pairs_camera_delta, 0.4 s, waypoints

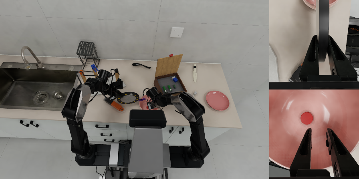R 129 114 1091, -14 20 97, 94 -28 19, 21. L -86 38 979, 68 32 65, 10 84 -52, 11. Camera 1051, 2 -53 -85

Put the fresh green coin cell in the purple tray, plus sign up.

R: position x=+2 y=-12 z=-12 rotation rx=+0.2 ry=-0.1 rz=+0.3 grip=+1 | L: grip=-11
